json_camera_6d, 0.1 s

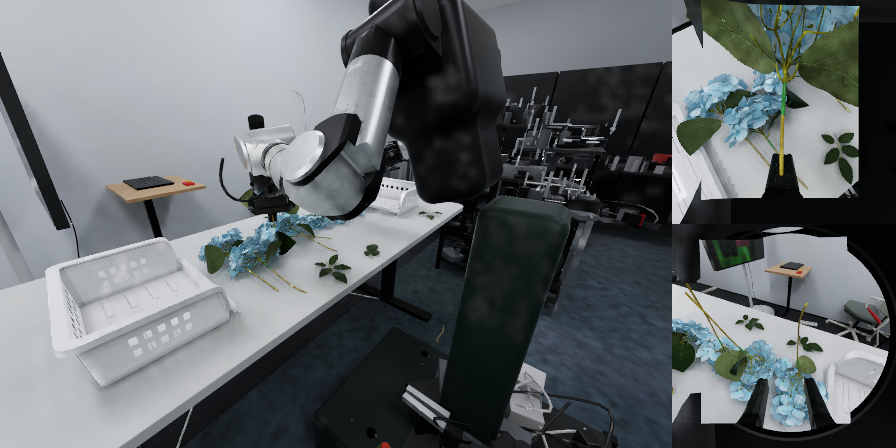R 116 -250 1247, -83 30 47, 31 -46 84, 39. L -183 -19 759, -12 63 77, 97 -10 23, 1. Camera 451, 0 -93 -37
{"right": {"position": [0.116, -0.250, 1.247], "rotation": [-0.461, -0.839, -0.288, 0.307, -0.455, 0.836], "gripper": 0.039}, "left": {"position": [-0.183, -0.019, 0.759], "rotation": [-0.219, -0.774, 0.594, 0.968, -0.097, 0.231], "gripper": 0.001}}

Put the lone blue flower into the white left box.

{"right": {"position": [0.086, -0.238, 1.272], "rotation": [-0.397, -0.872, -0.287, 0.487, -0.465, 0.740], "gripper": 0.040}, "left": {"position": [-0.229, 0.000, 0.718], "rotation": [-0.350, -0.750, 0.561, 0.917, -0.152, 0.369], "gripper": 0.000}}
